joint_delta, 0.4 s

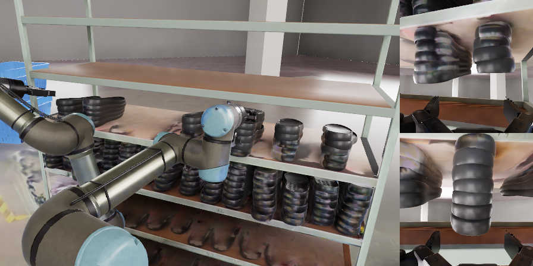R joints -45 -90 -86 -15 102 -1, 524 192 1059, 52 84 -17, -85 53 1, 88. L joints 70 -103 -39 -193 33 160, -171 668 1048, 75 61 -24, -63 78 0, 87. Camera 162 -731 1319, 22 92 -32, 97 -22 3

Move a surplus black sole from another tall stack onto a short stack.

R513455536510487503500 L500500500500500500501
